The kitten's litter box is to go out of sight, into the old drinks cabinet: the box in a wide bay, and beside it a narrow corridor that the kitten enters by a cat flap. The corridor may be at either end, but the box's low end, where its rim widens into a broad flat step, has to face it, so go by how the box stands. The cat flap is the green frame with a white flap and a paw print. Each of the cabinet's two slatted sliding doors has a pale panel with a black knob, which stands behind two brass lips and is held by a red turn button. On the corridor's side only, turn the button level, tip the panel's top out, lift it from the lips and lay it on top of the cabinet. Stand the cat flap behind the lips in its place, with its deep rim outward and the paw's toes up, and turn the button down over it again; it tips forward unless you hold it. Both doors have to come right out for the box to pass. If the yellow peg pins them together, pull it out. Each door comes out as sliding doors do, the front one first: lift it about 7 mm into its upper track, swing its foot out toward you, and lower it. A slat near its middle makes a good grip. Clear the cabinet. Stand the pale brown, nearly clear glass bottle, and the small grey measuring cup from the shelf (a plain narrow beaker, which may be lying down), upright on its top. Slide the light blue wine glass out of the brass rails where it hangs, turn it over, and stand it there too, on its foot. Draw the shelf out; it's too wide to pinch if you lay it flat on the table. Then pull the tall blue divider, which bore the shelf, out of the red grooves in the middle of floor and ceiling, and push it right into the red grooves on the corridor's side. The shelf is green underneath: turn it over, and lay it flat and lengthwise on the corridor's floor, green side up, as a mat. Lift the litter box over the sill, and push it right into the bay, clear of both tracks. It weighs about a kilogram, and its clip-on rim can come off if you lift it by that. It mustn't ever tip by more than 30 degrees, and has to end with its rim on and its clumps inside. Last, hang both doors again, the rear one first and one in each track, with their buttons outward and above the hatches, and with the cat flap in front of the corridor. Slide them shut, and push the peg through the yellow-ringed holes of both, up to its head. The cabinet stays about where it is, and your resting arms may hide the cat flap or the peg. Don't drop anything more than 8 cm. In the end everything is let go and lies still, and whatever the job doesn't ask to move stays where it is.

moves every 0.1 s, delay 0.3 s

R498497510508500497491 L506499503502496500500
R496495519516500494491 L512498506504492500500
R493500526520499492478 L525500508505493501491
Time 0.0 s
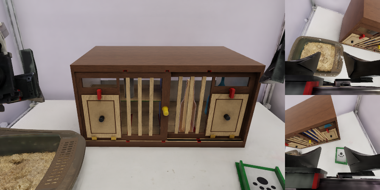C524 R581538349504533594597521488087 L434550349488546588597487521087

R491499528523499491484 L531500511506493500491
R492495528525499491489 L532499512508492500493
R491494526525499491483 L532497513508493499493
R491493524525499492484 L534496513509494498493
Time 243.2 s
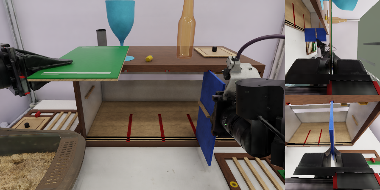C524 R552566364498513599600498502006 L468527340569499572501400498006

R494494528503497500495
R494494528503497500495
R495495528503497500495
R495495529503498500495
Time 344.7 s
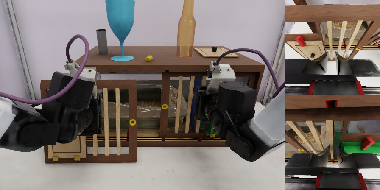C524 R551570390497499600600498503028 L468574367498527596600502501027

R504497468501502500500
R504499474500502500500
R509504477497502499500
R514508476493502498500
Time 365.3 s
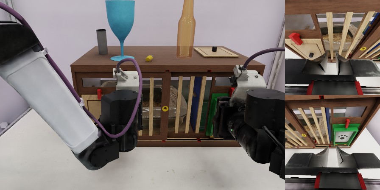C524 R558569367499508600600497501028 L493573378496500600600504504028

L485501479495500499500
L487502482495501499500
L490504485496501499500
L491507487496501500500
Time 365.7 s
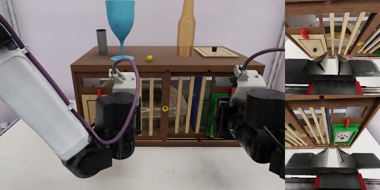C524 R558569367499508600600497501028 L491571371496501600600504504028

L493508488496501500500
L494505489497502499500
L494503489498501498500
L493503489498501498500
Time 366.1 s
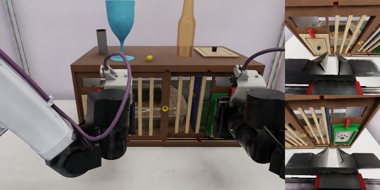C524 R558569367499508600600497501028 L488570368496503600600503503028

L495504491
L496505494
L498506496
L498508496
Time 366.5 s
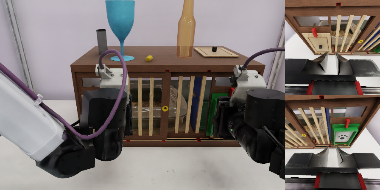C524 R558569367499508600600497501028 L487569365497504600600503503028

L499507496
L499507496
L499505497
L499503498
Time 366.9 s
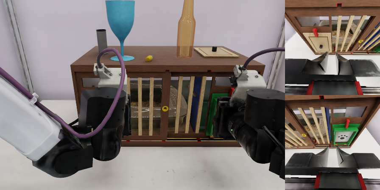C524 R558569367499508600600497501028 L486569365497505600600503503028

hold
hold
hold
hold
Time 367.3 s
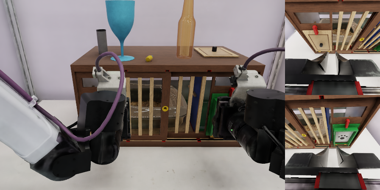C524 R558569367499508600600497501028 L486570364497506600600502503028

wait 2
L504499498494505504500
L508498496488509509500
L514480496484514509500
L522462498482517507500
L526448500482518505500
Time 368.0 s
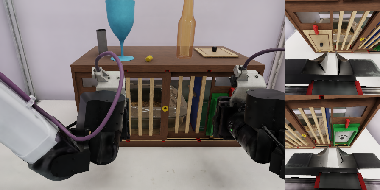C524 R558569367499508600600497501028 L485571363498508600600504502028

L524445500481518505500
L522448500481518507500
L522450499480519507500
L521454513484516506500
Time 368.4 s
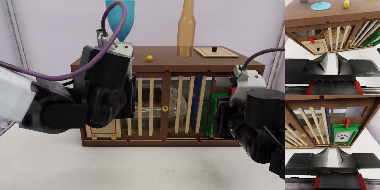C524 R558569367499508600600497501028 L492554363513518597599504486028

L521460527487514505500
L517485536491509505500
L513503534493506505500
L510511528496504504500
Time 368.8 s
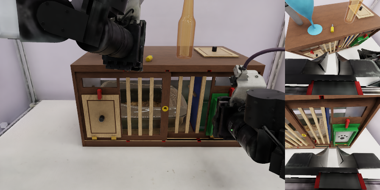C524 R558569367499508600600497501028 L499530366528528592596501471028

L509505525499503502500
L508495524
L507489521503501499500
L507489520504501499500
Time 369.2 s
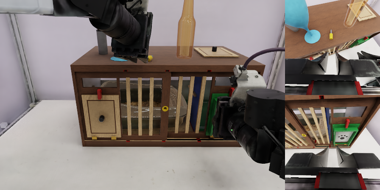C524 R558569367499508600600497501028 L502531375530537588595501468028

L506491519504501499500
L505494519503501499500
L505494520504500499500
L506492521504500498500
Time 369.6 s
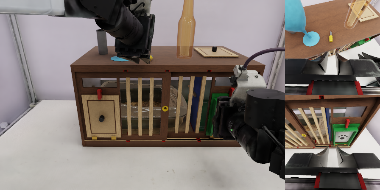C524 R558569367499508600600497501028 L504532378530538588594502467028

L507490520505500498500
L506487518505500498500
L505486516505501498500
L505486514505501498500
